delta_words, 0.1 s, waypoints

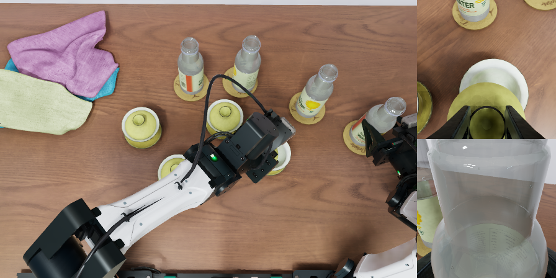R 399 796 332, -32 17 93, 95 0 33, 61. L 135 777 261, 51 75 42, 63 0 -77, 27. Camera 913, 2 94 34, 100 -2 0

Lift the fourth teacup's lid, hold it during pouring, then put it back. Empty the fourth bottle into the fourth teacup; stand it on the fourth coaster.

R right 7 up 3 away 3 tipaway 1 cw 1 tipright 1 close 12 L right 9 up 1 away 1 tipaway 0 close 12
